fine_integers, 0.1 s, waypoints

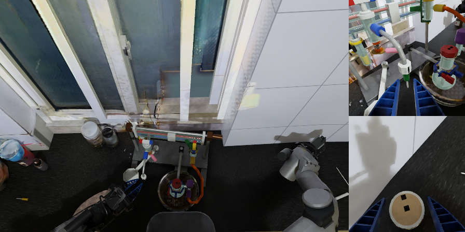R 482 -626 72, 44 -56 -70, -79 -61 0, 65. L 318 139 182, 68 -69 -25, -72 -69 -7, 21. Camera 45 -24 1316, 45 1 -89, -1 -100 -2
48222,-62602,7152,23554,-11563,9844,6509,31795,13866,18242,19876,-9212,15923,2063

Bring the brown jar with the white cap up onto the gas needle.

48222,-62602,6952,23626,-11488,9860,1040,31788,13957,18219,19890,-9216,15917,2187
